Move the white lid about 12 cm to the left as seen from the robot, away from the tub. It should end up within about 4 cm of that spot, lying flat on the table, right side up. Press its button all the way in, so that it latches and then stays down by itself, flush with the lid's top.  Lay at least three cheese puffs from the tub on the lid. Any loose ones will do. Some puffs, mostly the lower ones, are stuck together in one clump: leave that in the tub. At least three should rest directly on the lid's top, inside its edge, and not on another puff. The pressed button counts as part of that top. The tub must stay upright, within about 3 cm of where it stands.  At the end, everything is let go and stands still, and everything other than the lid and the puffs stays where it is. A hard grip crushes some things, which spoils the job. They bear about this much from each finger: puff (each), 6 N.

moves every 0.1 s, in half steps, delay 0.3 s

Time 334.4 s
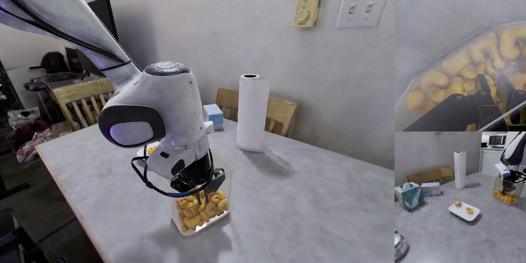C529 R500603342514598512599486502017e414459309

R500496500
R500496500
R500496500
R498496500
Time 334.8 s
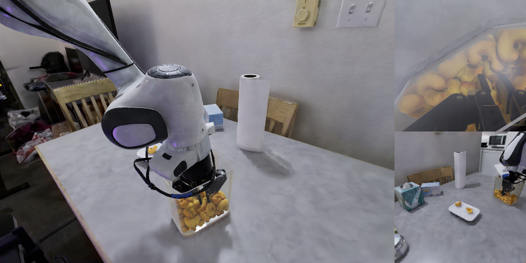C529 R500603343514598512599485502017e414460310

R498496500
R498496500
R498496500
hold
hold
R498498500
R496498499
R496498499
R496498499
R496498499
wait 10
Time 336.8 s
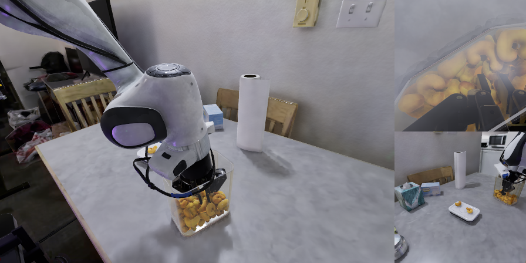C529 R500603343515598512599485502017e414459310

hold
R502500500500500500495
R502500500500500500495
hold
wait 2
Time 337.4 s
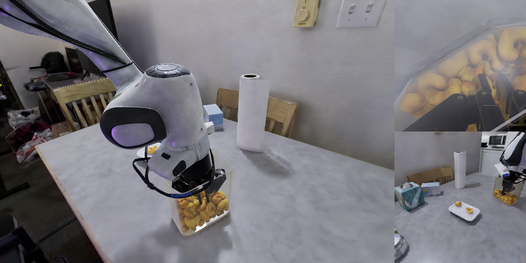C529 R500603343515598512599485502012e414459310

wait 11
R500498500
hold
R500494500
R498492498
R498490498
R497490496
R497490496
R495490493
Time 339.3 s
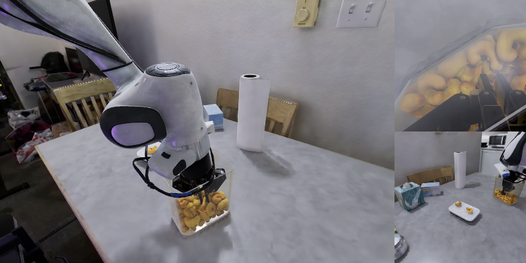C529 R500602343515598512599485502012e414459309

R493494493
R493496493
R491498493
R491500493
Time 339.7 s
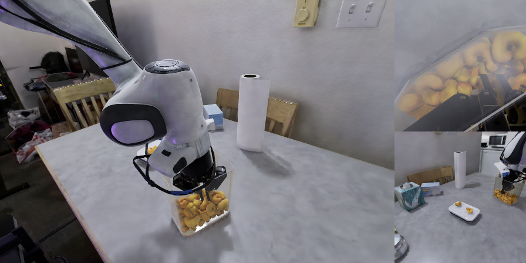C529 R501601343516598513599484502012e413459309

R491500493
R489500492
R489500494
R490498497
R494498499
hold
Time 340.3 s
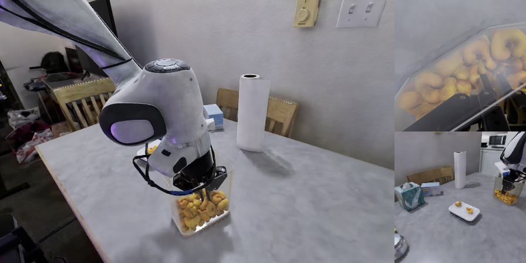C529 R500601343515598512599484502012e413458309

hold
hold
hold
hold
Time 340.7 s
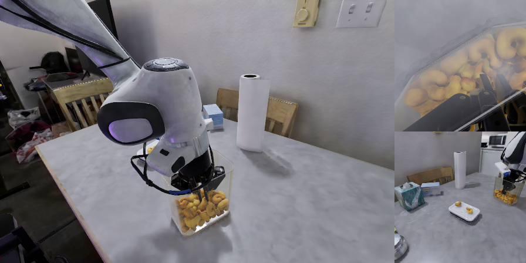C529 R500601342515598512599485503012e412458309

R500488498498498502500
R498474498496496503500
R494450497493490507500
R494428499493488509500
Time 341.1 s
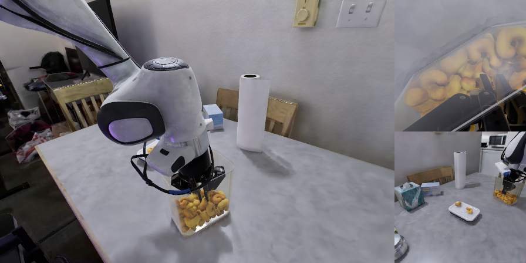C529 R500601342514598512599485503012e412457308

R492406501490484511500
R492388503489482511500
R495376507489482511500
R497368510490482511500
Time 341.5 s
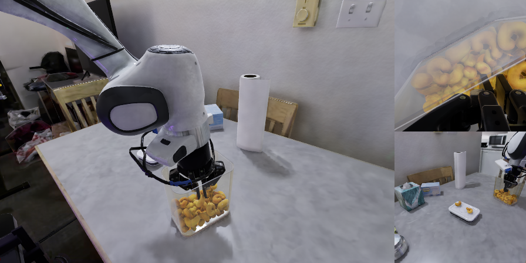C529 R498593341509599507599490509012e408454306

R500364514493484509500
R502362518495484507500
R492394543497494506500
R479426570499506504500
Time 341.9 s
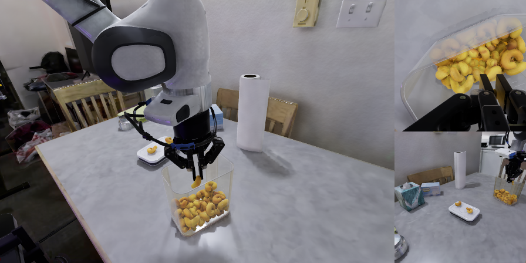C529 R496575340502600501598498519012e402448299

R473458581498510500500
R470486593498514500500
R467500598498516498500
R469506599498518498500
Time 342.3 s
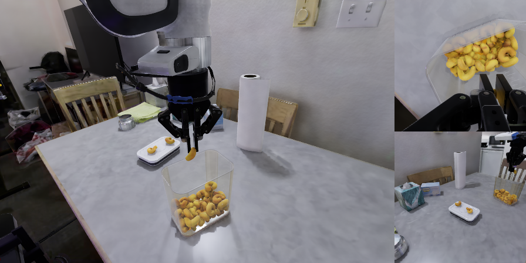C529 R493560345499600500598501518012e398444294

R470512603498518498500
R474518603498516498500
R476524604500516498500
R476534604500510498500
